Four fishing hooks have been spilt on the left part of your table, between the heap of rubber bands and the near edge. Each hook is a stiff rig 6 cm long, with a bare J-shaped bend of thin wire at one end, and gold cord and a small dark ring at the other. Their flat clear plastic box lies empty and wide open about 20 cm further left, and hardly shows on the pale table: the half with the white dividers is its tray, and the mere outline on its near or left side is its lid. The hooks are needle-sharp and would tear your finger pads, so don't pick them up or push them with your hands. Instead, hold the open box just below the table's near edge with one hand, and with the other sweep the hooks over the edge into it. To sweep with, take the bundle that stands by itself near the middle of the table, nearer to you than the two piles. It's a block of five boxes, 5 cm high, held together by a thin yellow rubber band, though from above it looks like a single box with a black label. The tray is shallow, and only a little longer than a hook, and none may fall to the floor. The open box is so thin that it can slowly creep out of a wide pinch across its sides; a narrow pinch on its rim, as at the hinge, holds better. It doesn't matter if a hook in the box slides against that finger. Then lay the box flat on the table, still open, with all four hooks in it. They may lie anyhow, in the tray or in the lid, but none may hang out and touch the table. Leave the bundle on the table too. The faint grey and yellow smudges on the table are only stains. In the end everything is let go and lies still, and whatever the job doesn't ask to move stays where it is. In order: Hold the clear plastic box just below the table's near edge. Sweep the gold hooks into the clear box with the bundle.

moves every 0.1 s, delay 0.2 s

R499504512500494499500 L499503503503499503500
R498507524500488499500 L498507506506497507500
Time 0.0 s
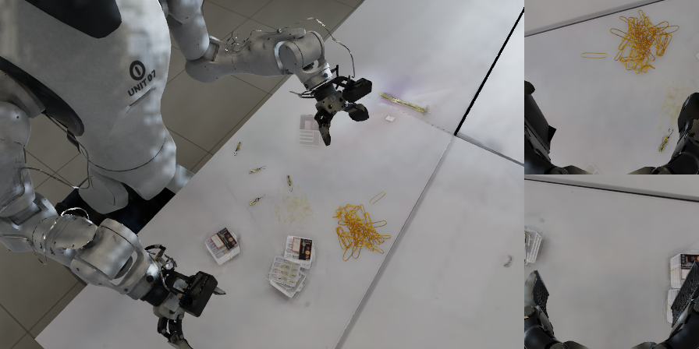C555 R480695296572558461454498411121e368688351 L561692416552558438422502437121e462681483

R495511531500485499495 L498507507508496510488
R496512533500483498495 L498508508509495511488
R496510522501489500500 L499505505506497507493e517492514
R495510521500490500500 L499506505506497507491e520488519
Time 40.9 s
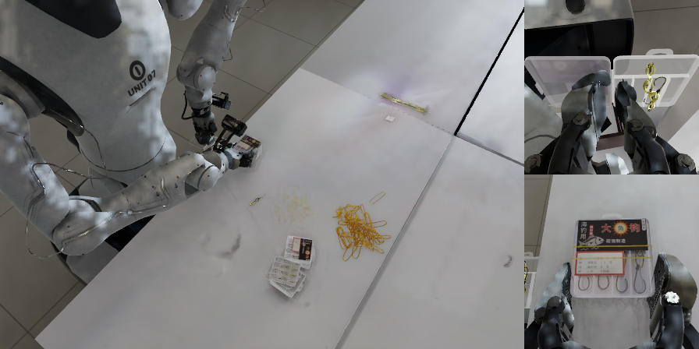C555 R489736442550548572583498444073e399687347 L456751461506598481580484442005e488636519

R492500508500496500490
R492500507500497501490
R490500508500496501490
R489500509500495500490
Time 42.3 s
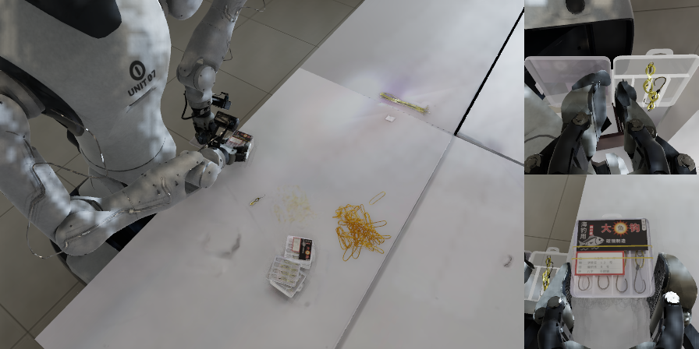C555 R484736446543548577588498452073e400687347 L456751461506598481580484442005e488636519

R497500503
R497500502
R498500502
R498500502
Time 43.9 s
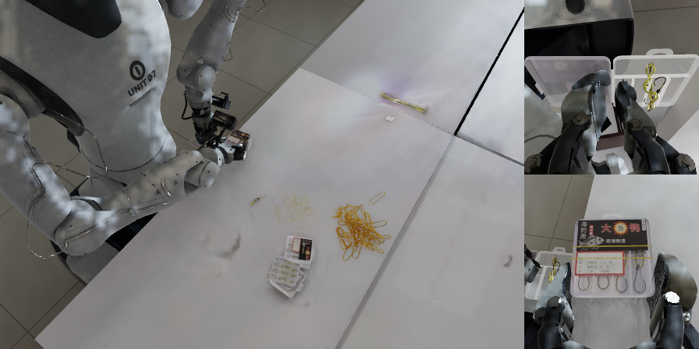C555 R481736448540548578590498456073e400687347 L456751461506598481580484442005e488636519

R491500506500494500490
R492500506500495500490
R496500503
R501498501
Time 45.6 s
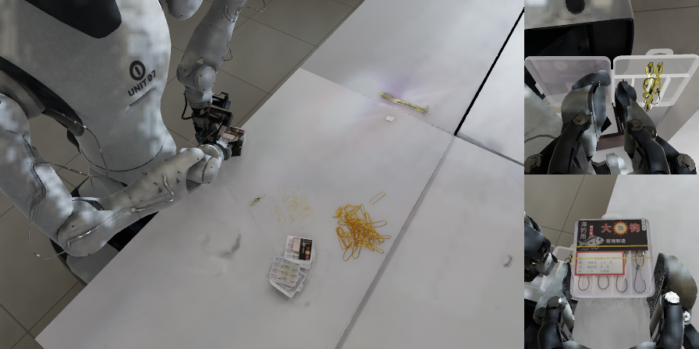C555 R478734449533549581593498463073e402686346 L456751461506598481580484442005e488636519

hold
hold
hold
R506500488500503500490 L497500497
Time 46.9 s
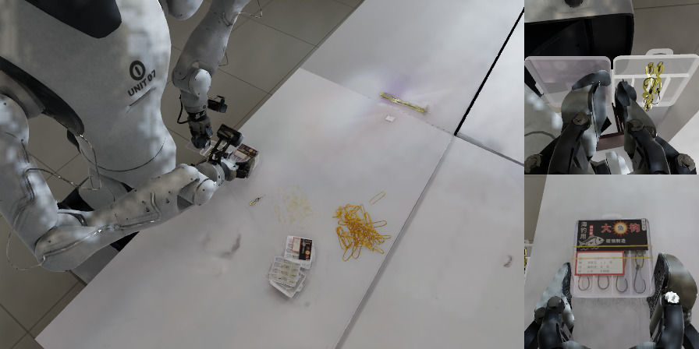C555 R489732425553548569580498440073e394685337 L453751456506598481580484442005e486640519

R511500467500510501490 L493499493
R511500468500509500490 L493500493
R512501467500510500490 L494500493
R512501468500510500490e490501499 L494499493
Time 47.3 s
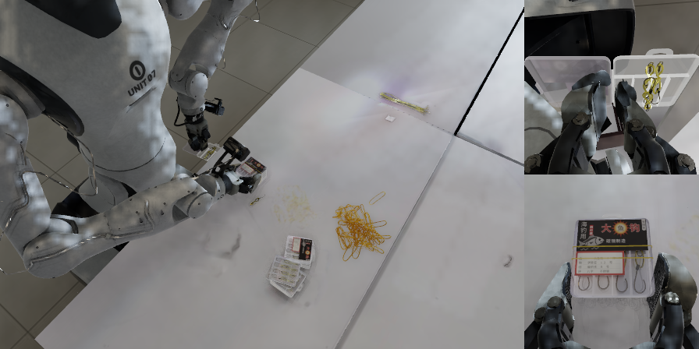C555 R495732412562548562571498430073e390685334 L450751453506598481580484442005e484643518

R511500468500509500490e490501500 L495499493
R512501466500510500490 L494499492
R512501467499510501490 L494499492
R511501468499509501490 L494499492
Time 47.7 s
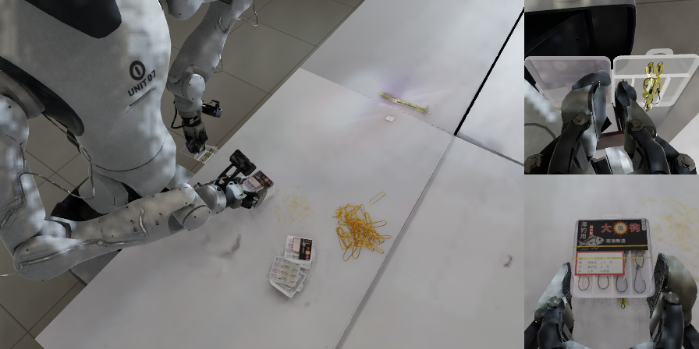C555 R501731399571548552560498420073e387684333 L449751451506598481580484442005e483646517

R512501466500510500490 L493500491
R509502473500508500490 L495500493
R503509486500504501490 L495500493
R501514493 L495500492
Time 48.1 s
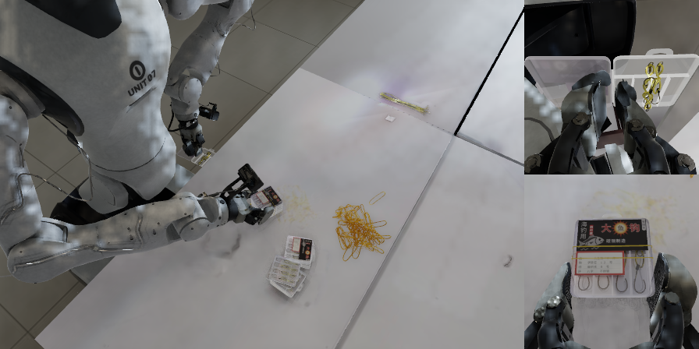C555 R506731386577548542549498413073e386684332 L446751448506598481580484443005e482649516

R500513496 L495500491
R500508499 L497500493
R498504505 L498500497
R495502509
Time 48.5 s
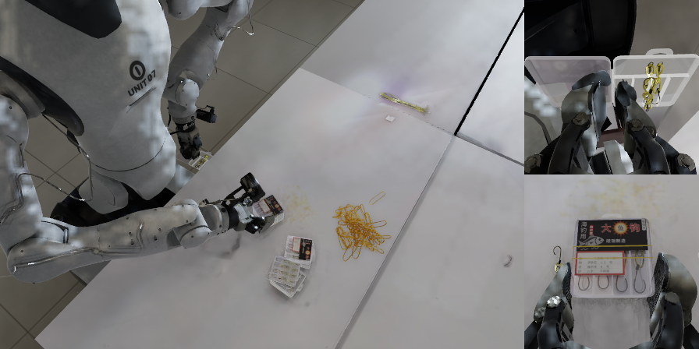C555 R506735384577548541548499412073e386684332 L445751445506598481580484442005e481651515

R492501514
R491501517
R489502520500497500490
R487501523500496500490
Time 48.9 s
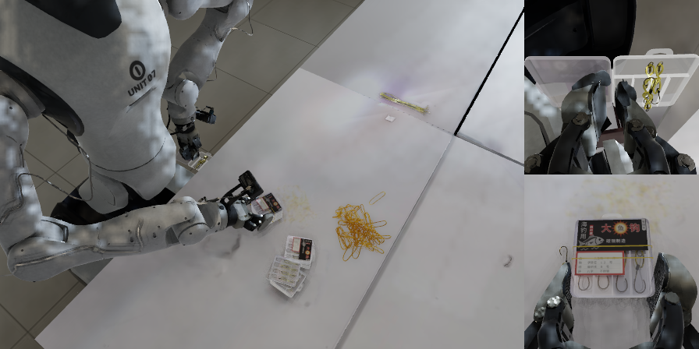C555 R504735388578548541547498412073e385685333 L445751444506598481580484442005e481652515

R486501525500495500490
R485501526500494500490
R485502526500494501490
R484501525500494501490
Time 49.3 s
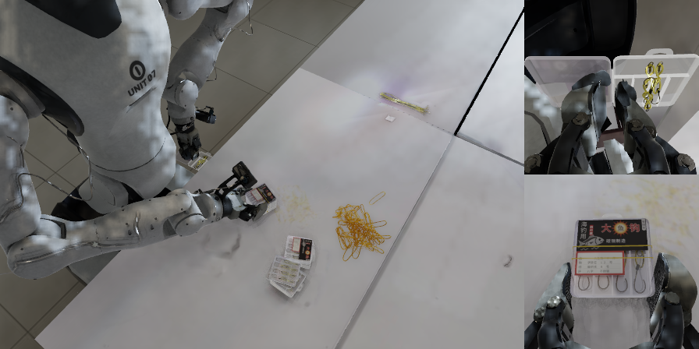C555 R499735396575548546553498415073e383685335 L444751444506598481580484442005e481652515

R484501525500494500490
R483501525500494500490e494503508
R482501525500494500490e493503508
R483500524500495501490
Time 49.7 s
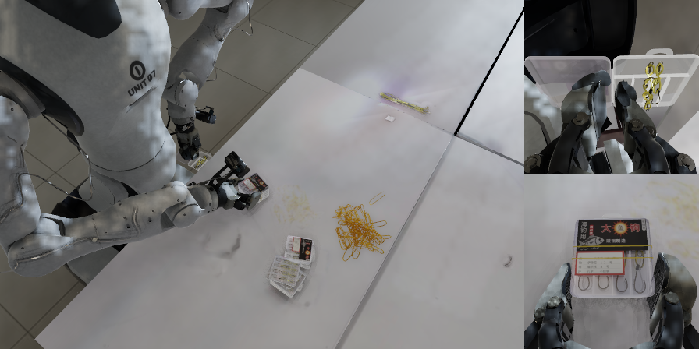C555 R494736405571548551559498419073e382686336 L445751444506598481580484442005e481652515

R483501523500494501490
R482501524500494500490
R481501523500494500490
R481501523500494500490
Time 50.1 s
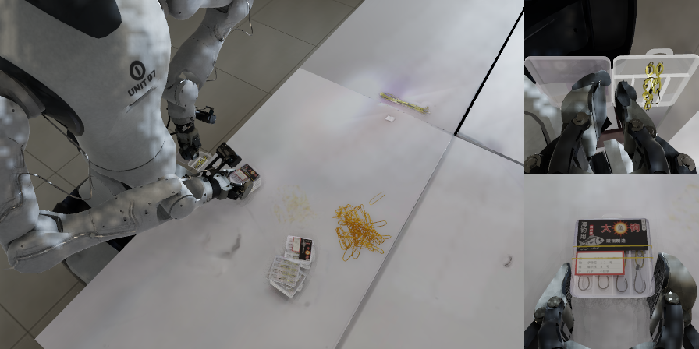C555 R487736414567548556565498424073e380686338 L445751444506598481580484442005e481652515

R481501523500490500490
R481502523500487500490
R484501518500487500490
R486501515500488500490
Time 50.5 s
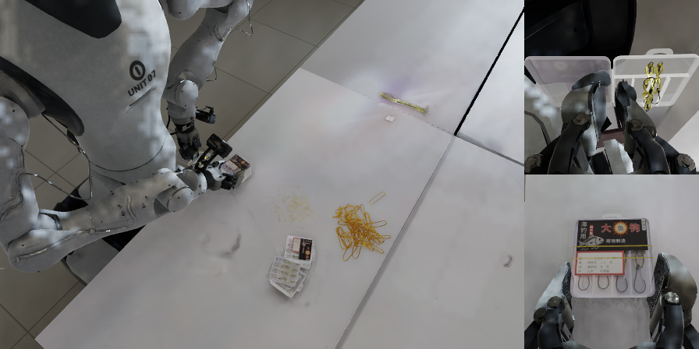C555 R480736423559548565574498433073e380687338 L445751444506598481580484442005e481652515

R488501512500491500490
R493501508500495500490
R494501507500495500490
R493501507499495500490
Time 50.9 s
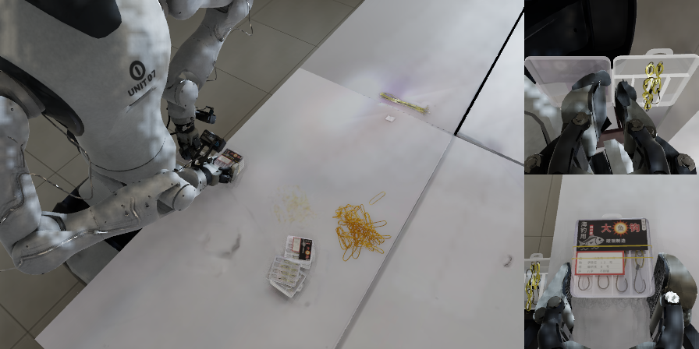C555 R475736427551548571582498443073e383686337 L445751444506598481580484442005e481652515

R492501506499495501490
R492501506500495501490
R493501506500495500490
R493501506500495500490
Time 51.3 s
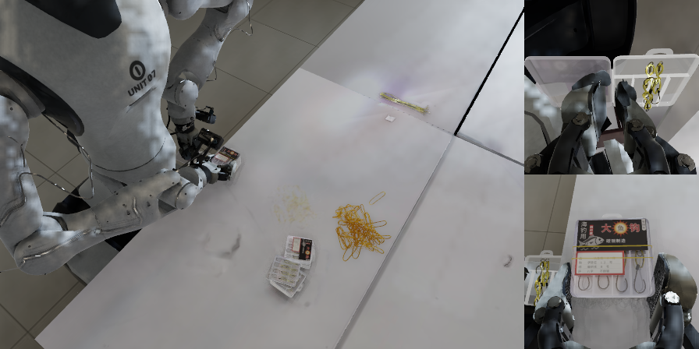C555 R473736429546548574586498448073e384686336 L445751444506598481580484442005e481652515

R494501505500496500490
R497501503
R498501502
R498501502
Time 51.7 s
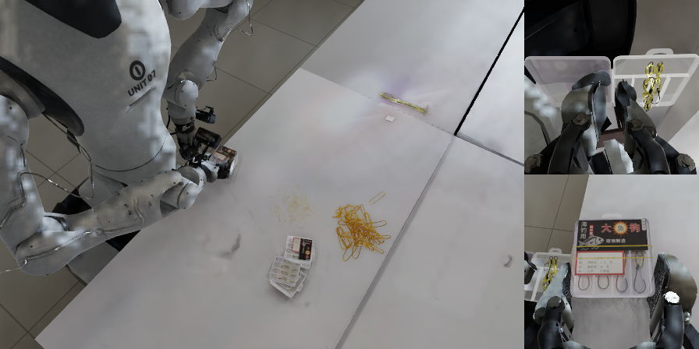C555 R471736430543548577588498452073e385686336 L445751444506598481580484442005e481652515

R498501502
R498501502
hold
hold
hold
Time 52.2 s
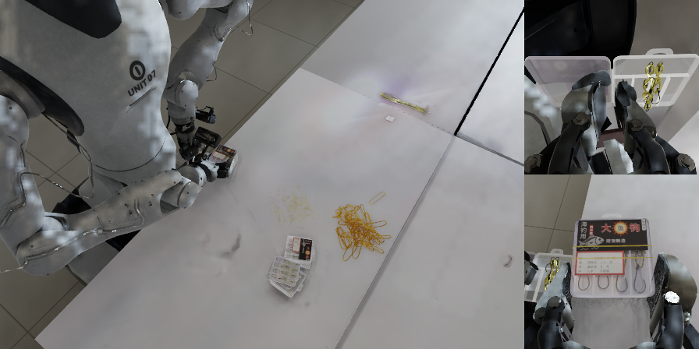C555 R471736431542548577588498453073e385686336 L445751444506598481580484442005e480652515

R496501502500498500490 L499500497
R492501504500496500490 L497500495
R491501505499495500490 L498500496
R491501505499495500490
R491500505500495500490
R491500505500495500490
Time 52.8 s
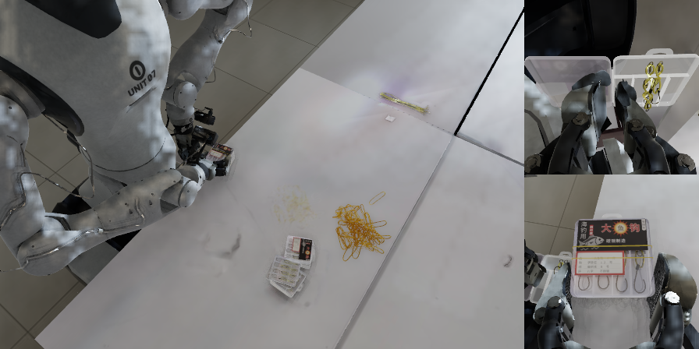C555 R468736433537548579591498459073e386686336 L444751443506598481580484442005e480653514

R500494501500497500490
R507488497
R510488482500502499490
R508493469500503499490
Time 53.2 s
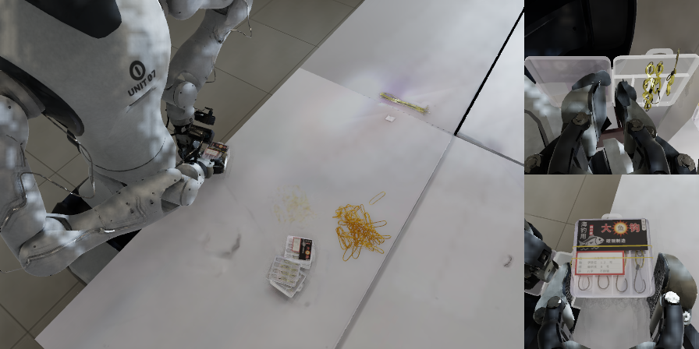C555 R466734434533549581593499463073e386685334 L444751443506598481580484442005e480653514

R506499460499504500490
R506498462500504500490
R506496467500504500490
R505498475
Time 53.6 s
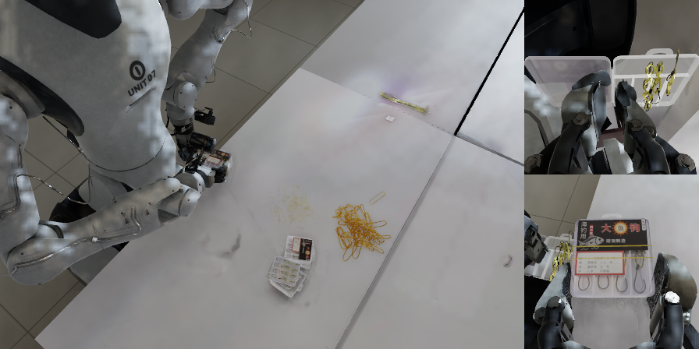C555 R468733421536548580591499460073e384683329 L444751443506598481580484442005e480653514

R504498480
R503499482500502499490
R504500483
R503499486
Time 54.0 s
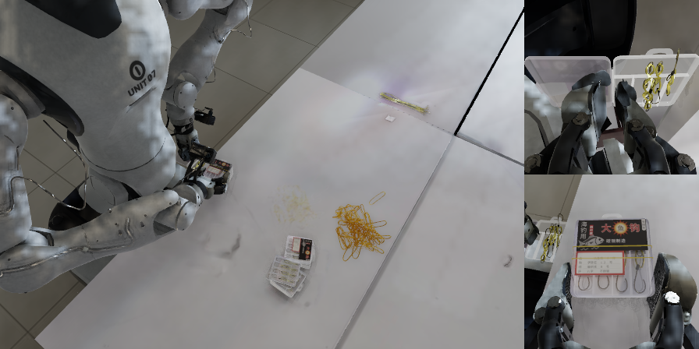C555 R469733413538549579590499457073e382680325 L444751443506598481580484442005e480653514

R503499489500502500490
R503502492
R502504496
R501506497
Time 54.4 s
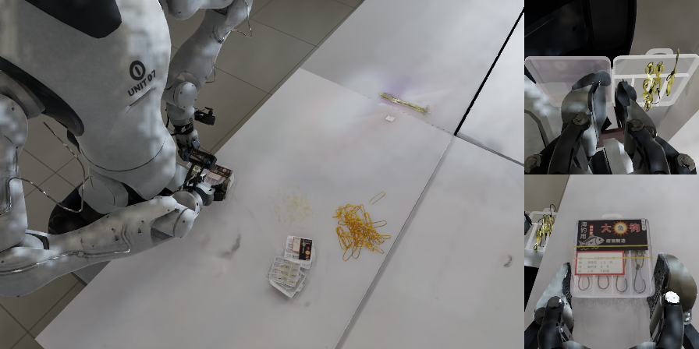C555 R469733409539549578590498456073e381679323 L444751443506598481580484442005e480653514

R501507498
R500504500
hold
hold
